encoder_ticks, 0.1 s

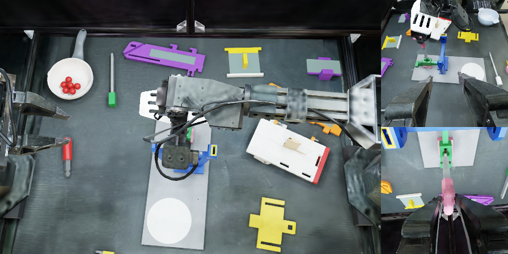R joints -7 24 -21 -15 85 -91, 117 2 182, 27 -2 -96, 7 100 0, 17. L joints 3 -55 48 4 36 -4, 28 202 302, 8 -87 -49, -100 -9 0, 34. Camera -173 -23 868, 35 2 -94, 2 -100 -1
1965,2319,1811,1876,3019,1013,17,2081,1422,2600,2091,2454,2004,34

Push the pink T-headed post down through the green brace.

1967,2320,1821,1869,3007,1014,0,2081,1422,2600,2091,2454,2004,34
